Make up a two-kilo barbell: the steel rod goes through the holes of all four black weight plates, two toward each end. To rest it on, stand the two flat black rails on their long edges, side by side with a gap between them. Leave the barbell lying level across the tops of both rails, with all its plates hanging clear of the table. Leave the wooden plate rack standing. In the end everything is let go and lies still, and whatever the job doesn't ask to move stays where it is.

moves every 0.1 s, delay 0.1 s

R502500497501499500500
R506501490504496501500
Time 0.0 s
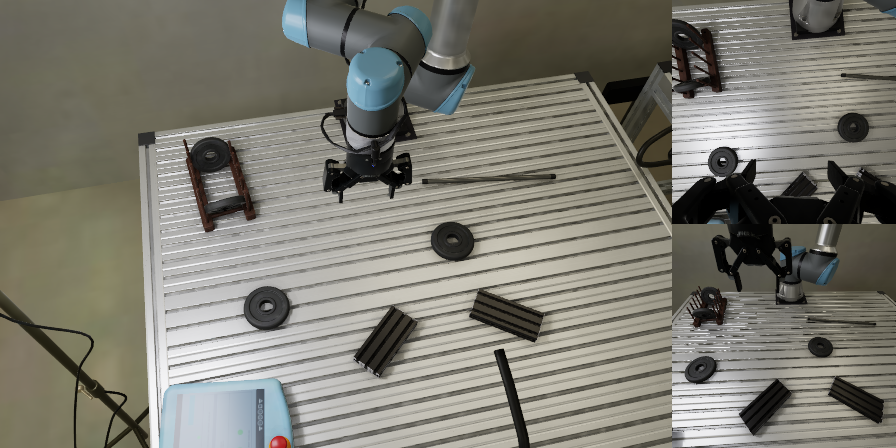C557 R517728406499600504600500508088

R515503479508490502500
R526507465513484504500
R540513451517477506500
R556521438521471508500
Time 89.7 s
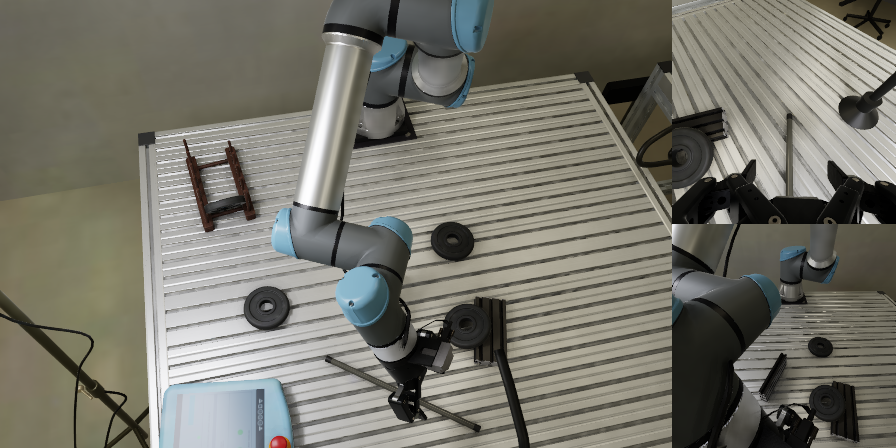C557 R545771330543588478455500411087

R500502500
R500502500
R500502500
R500502500
R500502500
R500502500
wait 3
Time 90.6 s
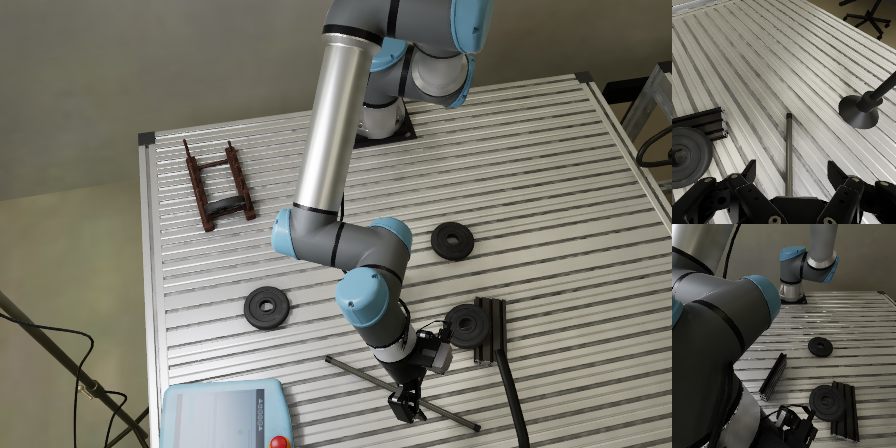C557 R545772329543588478455500411087

hold
R519498522501495503500
R555495572502482509500
R585494625504469514500
R576494615503472513500
R556496590503478509500
R544498580502481508500
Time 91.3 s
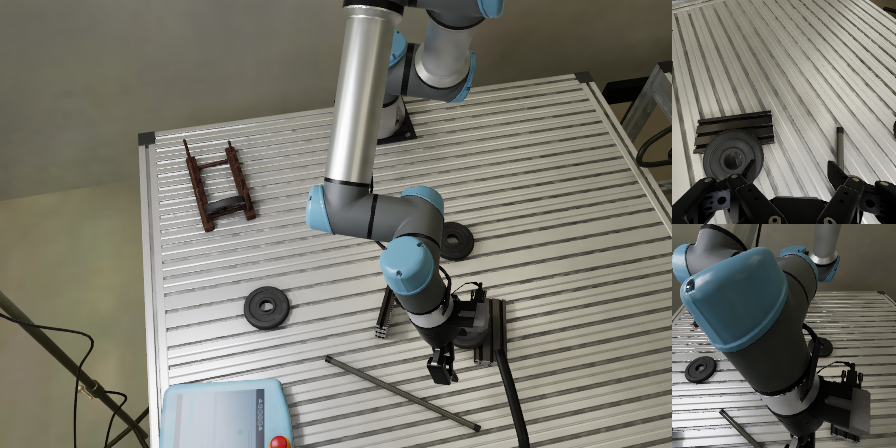C557 R561771350538592488472499404087

R528499554502487505500
R519499538501491504500
R511499523501495502500
R506499512
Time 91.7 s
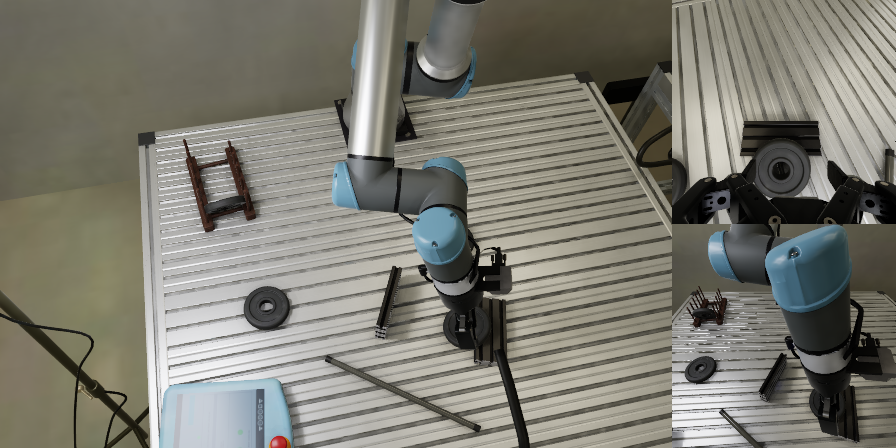C557 R569771364534594494484500401087

R503499507
R502499504
R501499502
hold
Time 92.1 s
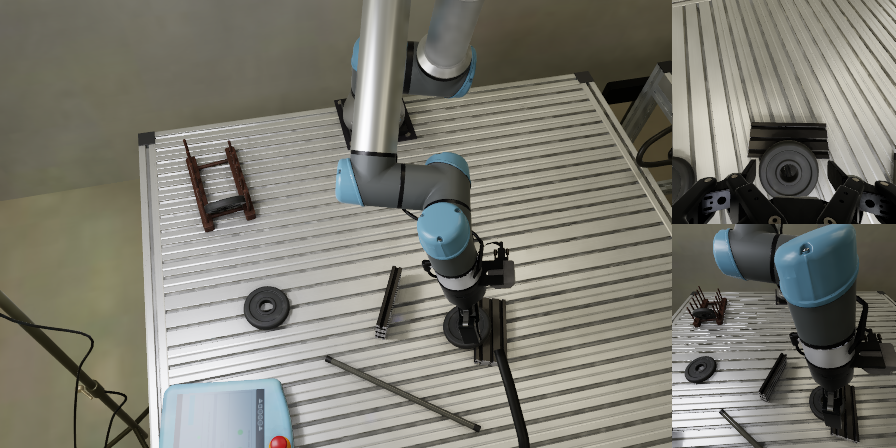C557 R570770366534594495485500401087

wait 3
R504505499
R508509498
R511512498
R513516498
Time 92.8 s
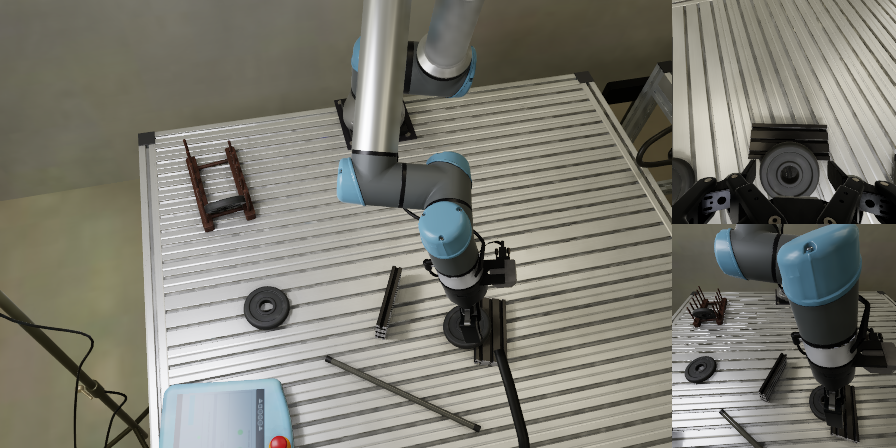C557 R571771366534594495485500401087

R514518499
R514517499
R513519499
R512521499
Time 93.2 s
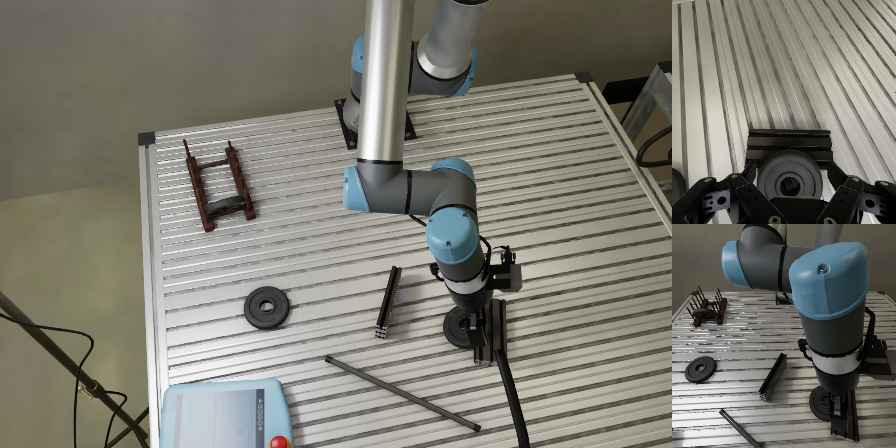C557 R574774366534594495485500401087

R508517499
R505516500
R502515500
R500512500
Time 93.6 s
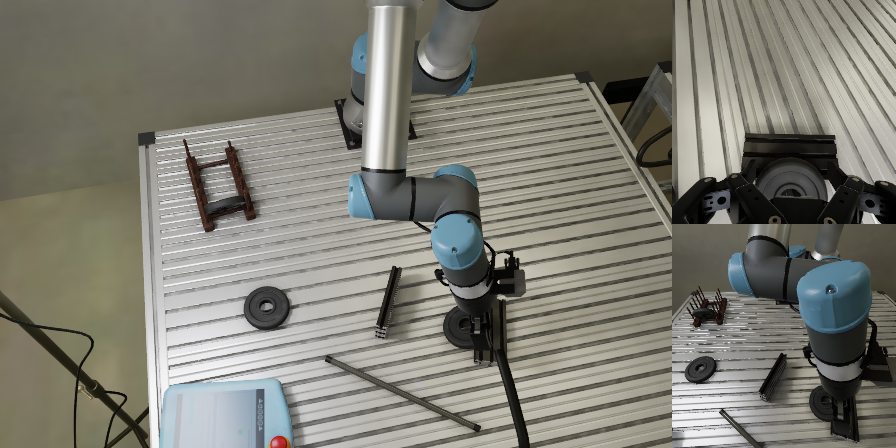C557 R576778366534594495485500401087

R498510501
R497507501
R496506501
R495504500
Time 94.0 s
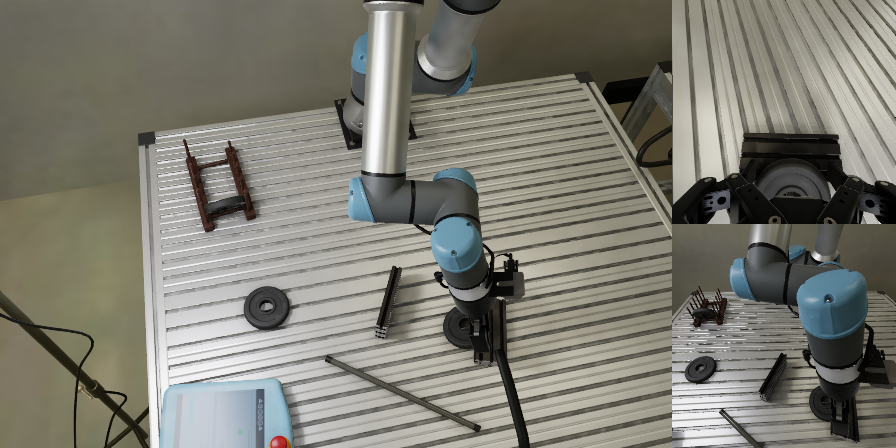C557 R576780366534594495485500401087

R496504500
R497503500
R498503500
R498502500500500500489
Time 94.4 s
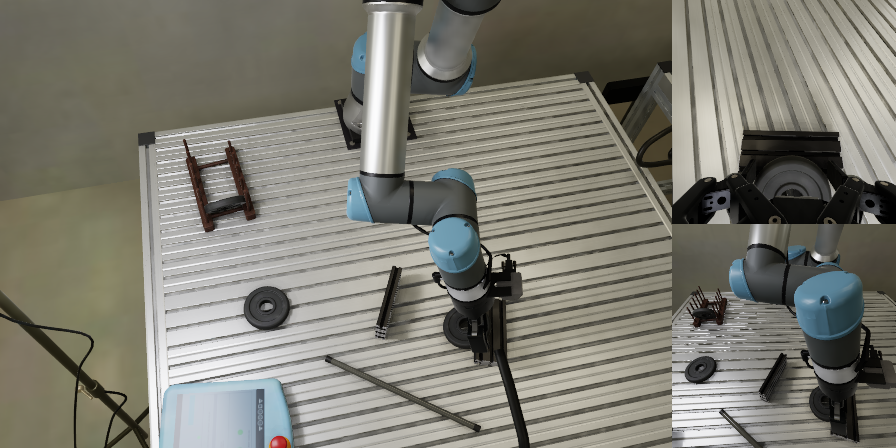C557 R575781366534594495485500401087

R498502500500500500489
R499502500500500500489
hold
R500501500500500500492
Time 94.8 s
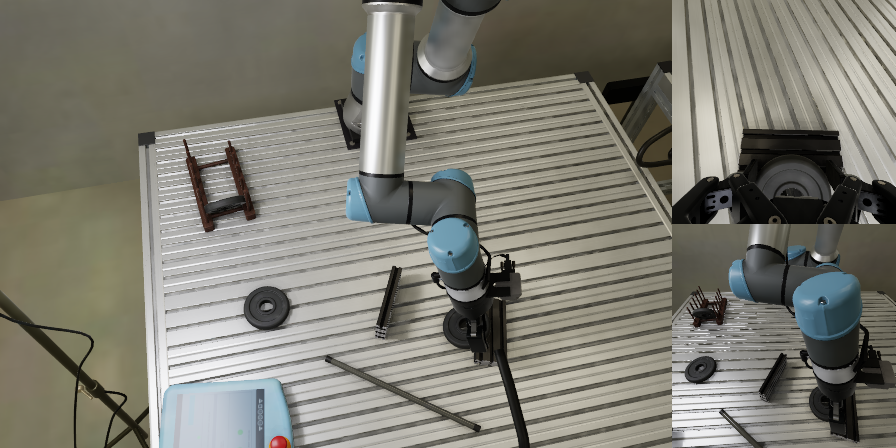C557 R575781366534594494485500401085

R500501500500500500492
R500501500500500500492
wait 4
R501496501
R501492501
R501480501
R501469501
R503460503499493505490
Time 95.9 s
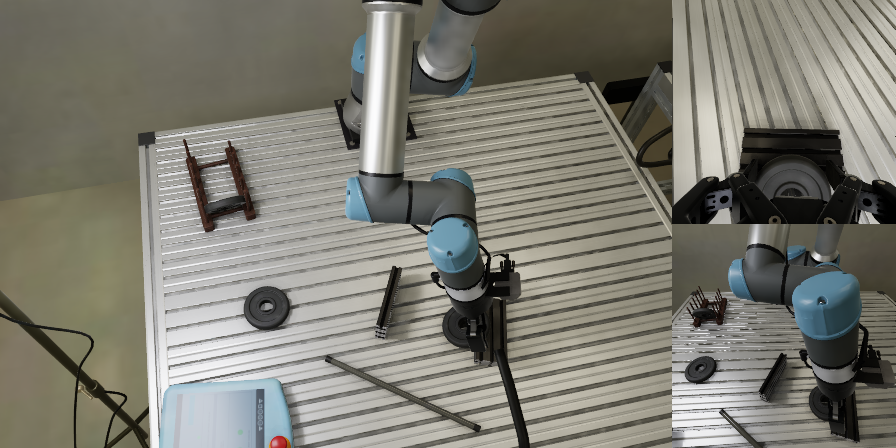C557 R575780366534594495485500401085

R506456507498486510490
R512455514498479514490
R517454519497475516490
R514464516498479513490
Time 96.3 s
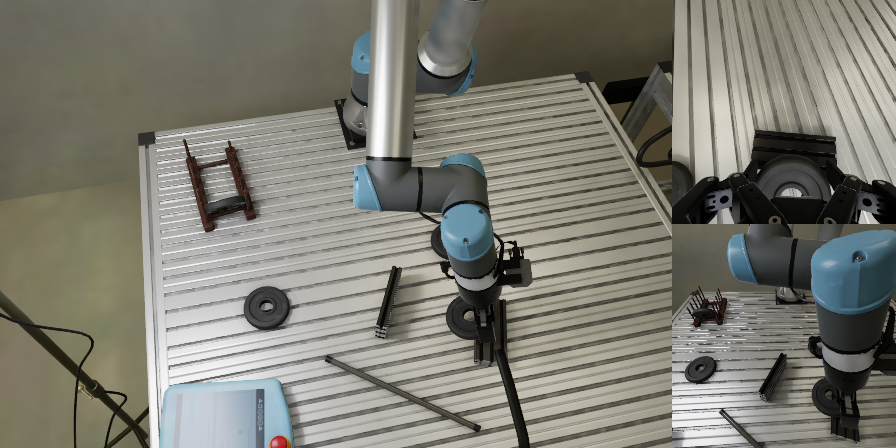C557 R576771368528596497494499400085

R511474511498485509490
R507483506499491505490
R504489502499496503490
R503493500
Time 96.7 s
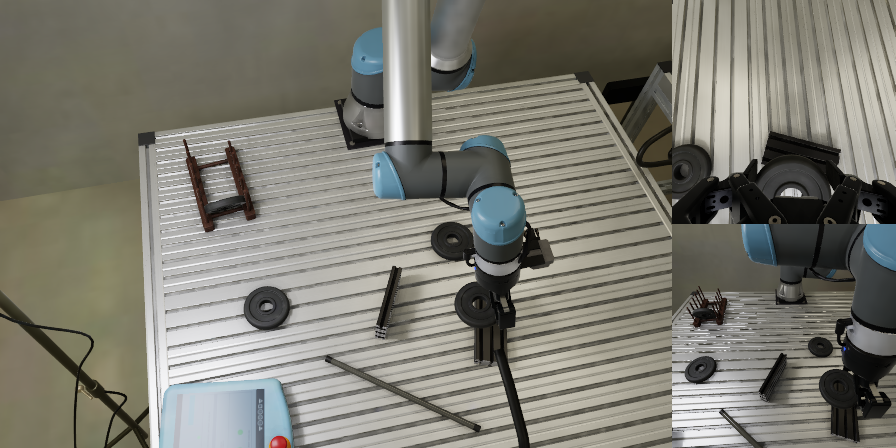C557 R578765371520598500509498400085

R502494500
R501496499
R501497499
hold
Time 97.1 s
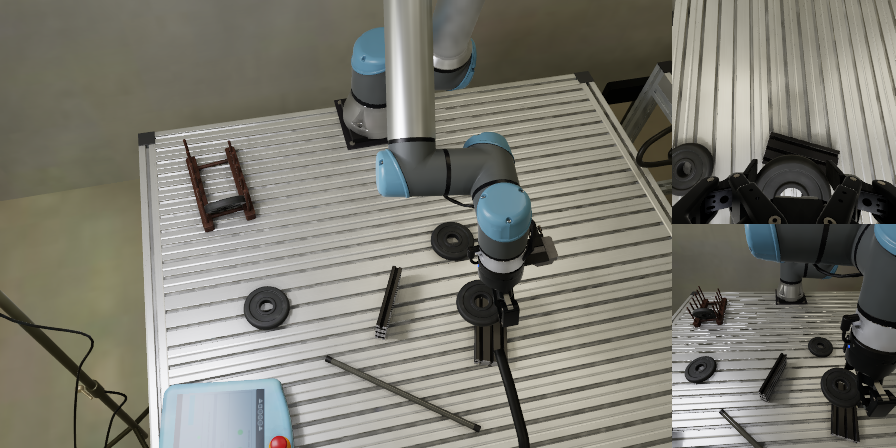C557 R579764371519598500510498401085

hold
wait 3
R511507509500497501490
R536523533500491505490
R565543566500483511490
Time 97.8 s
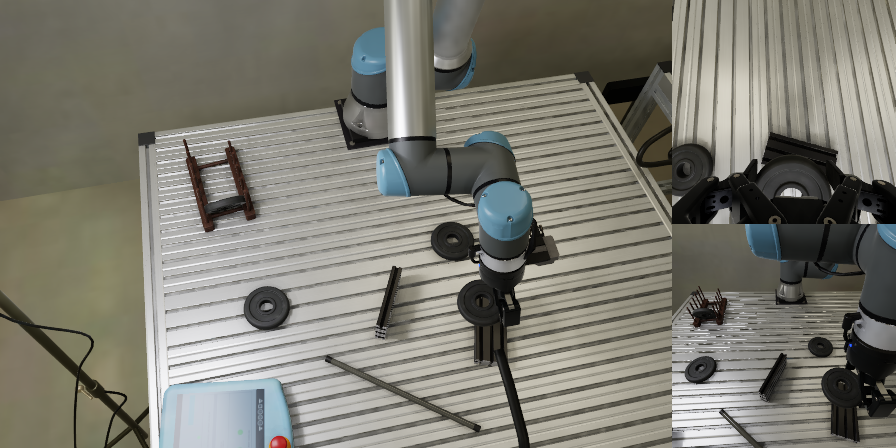C557 R580763372518598499510497401085

R585558597499477515490
R572550585499480513490
R567550592498479514490
R550540578498483512490
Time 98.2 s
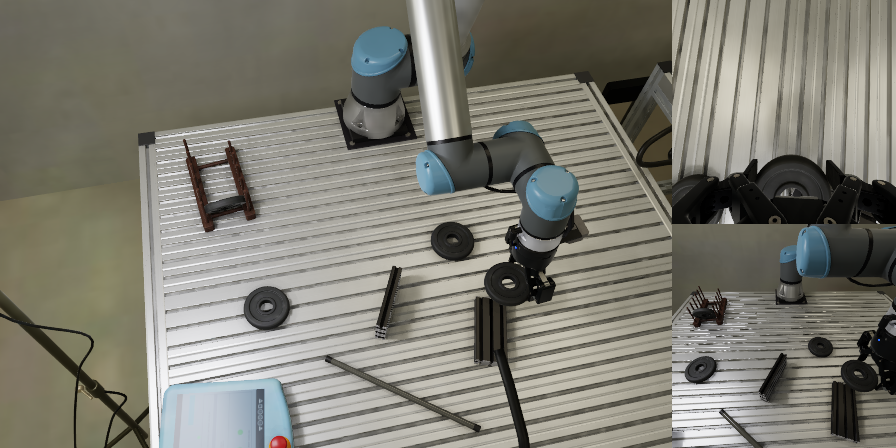C557 R597774389509600501526499403085

R534529558499487509490
R520519538499492506490
R510511522500495503490
R504506512
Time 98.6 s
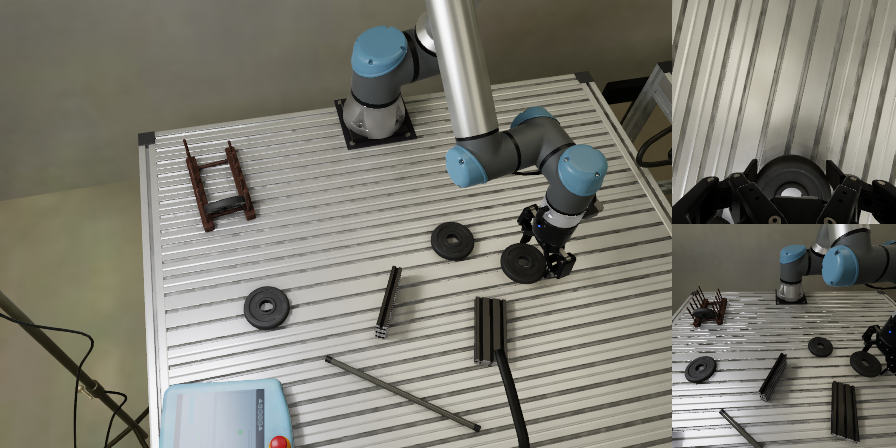C557 R607781403501600500537500407085

R502504506
R500503504
R500502502
R499502501
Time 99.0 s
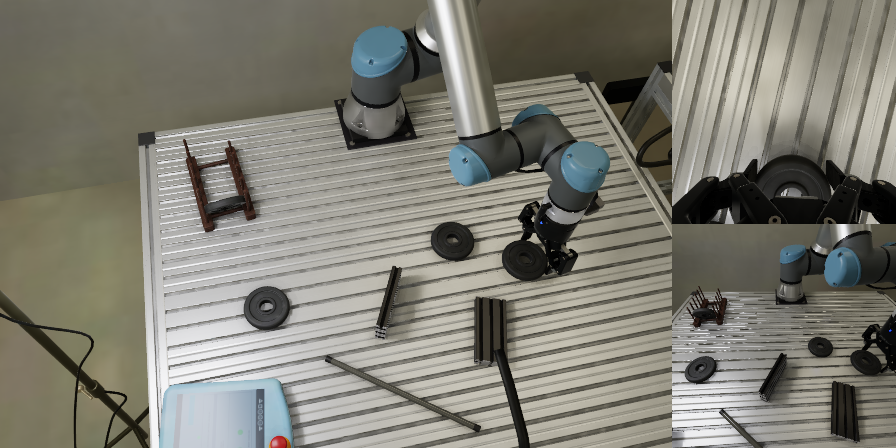C557 R608782405500600500538500408085

hold
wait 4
R500504499
R501508500
R502510500
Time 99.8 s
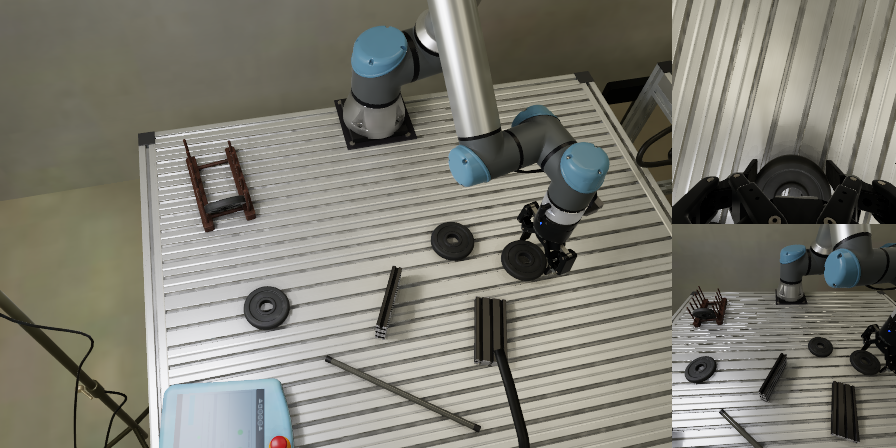C557 R608783406500600501539500408085

R501511501
R501510501
R501508501
R501507501
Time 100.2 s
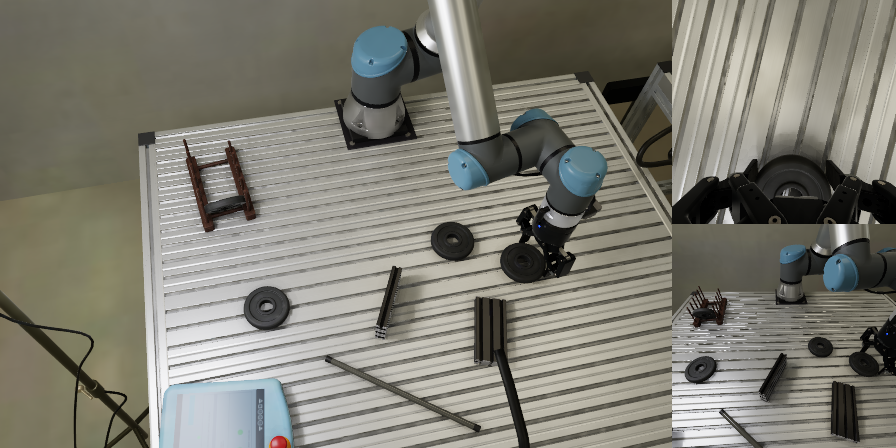C557 R608785405500600500538500408085

R501505501
R501504501
R501503501
R501502501
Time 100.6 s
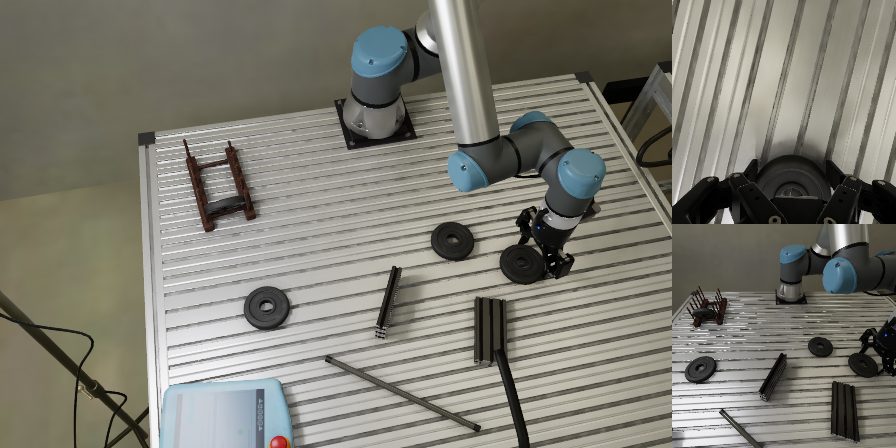C557 R608787405500600500538500408085

hold
R501501501500500500514
hold
hold
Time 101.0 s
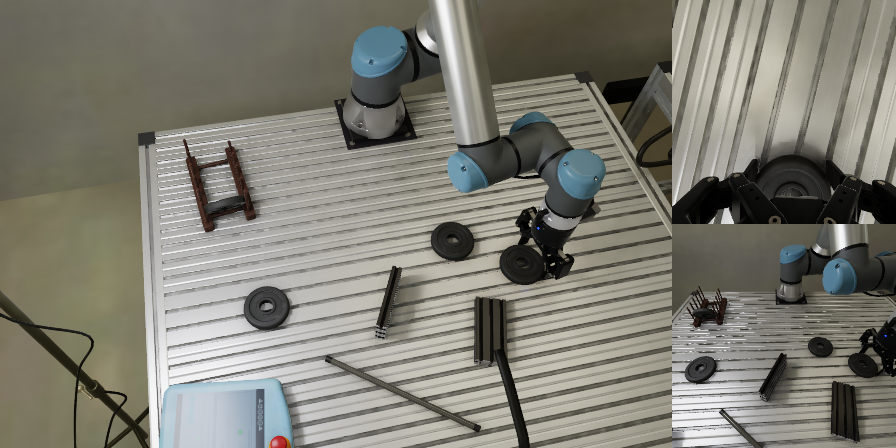C557 R608787406500600500538500408085

hold
hold
hold
hold
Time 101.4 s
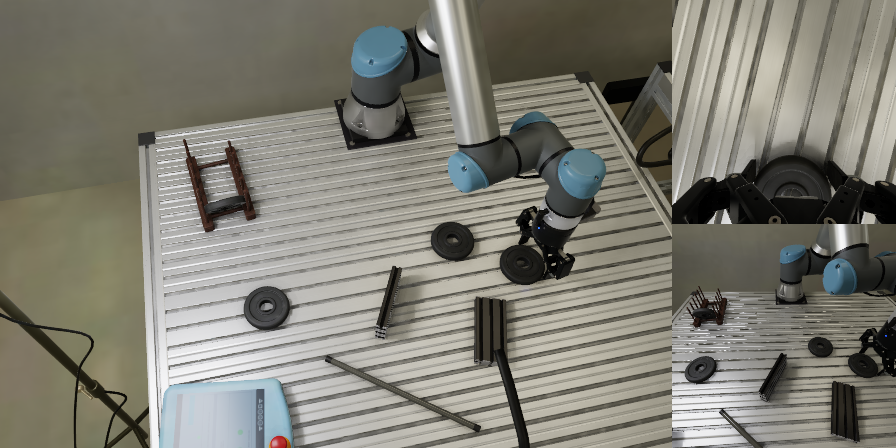C557 R609787406500600500538500408088

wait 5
R504499501
R507498503
R509491503
R509483503
R507468502
R505453500
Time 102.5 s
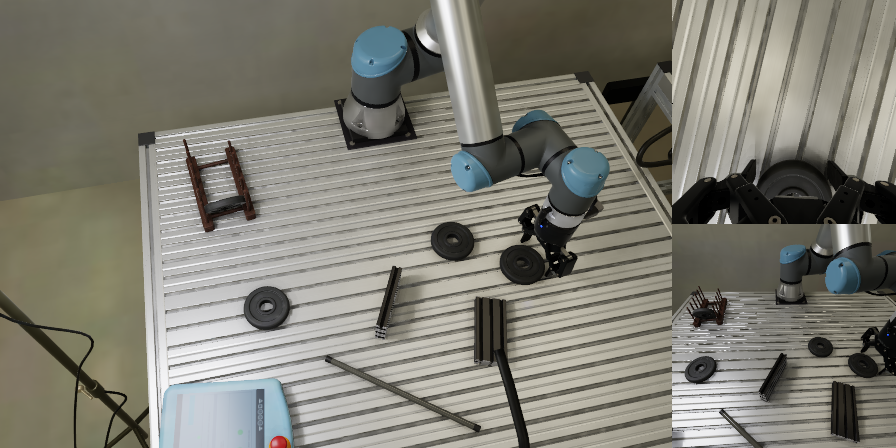C557 R610786407500600501538501408088

R500447495496493502492
R495445491493486504492
R489446485490479507492
R485447481488474508490
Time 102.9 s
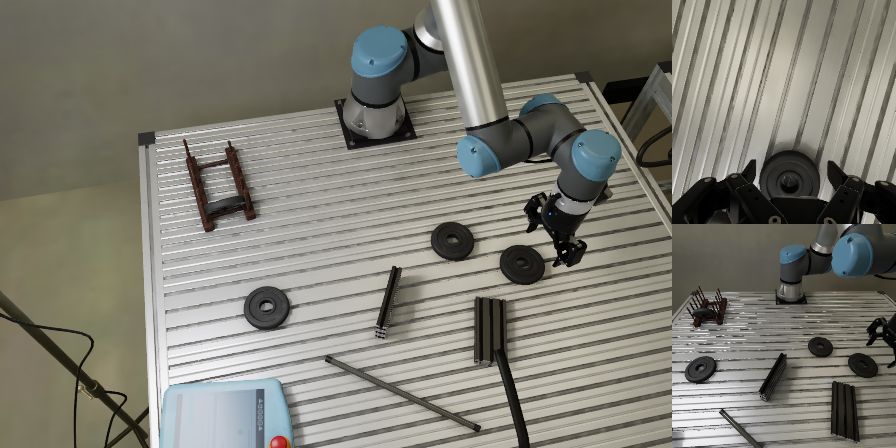C557 R610775406498600499543500410084

R481447477487472509500
R478447474487471509500
R475447470487470509500
R472447467487470510500
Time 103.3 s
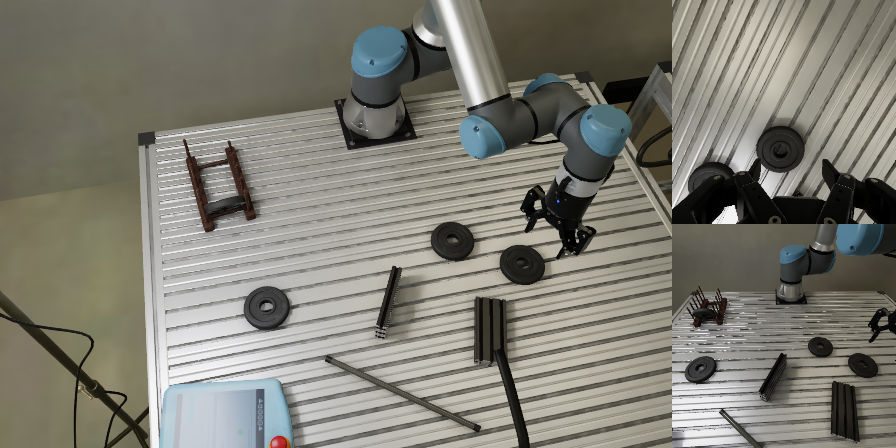C557 R606763401493599488562495422077

R477459473489478507500
R484471481492485505500
R491482488495492503500
R495490494497496501500
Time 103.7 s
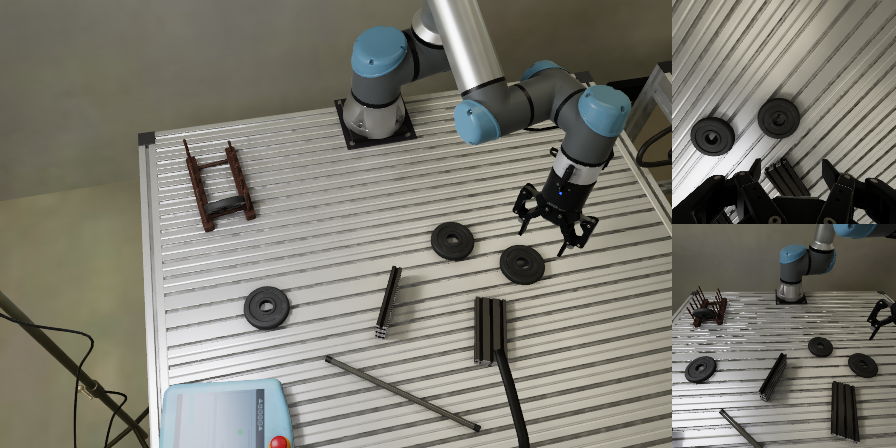C557 R600753395490597478577494436077

R498494497
R499496498
R499497499
hold
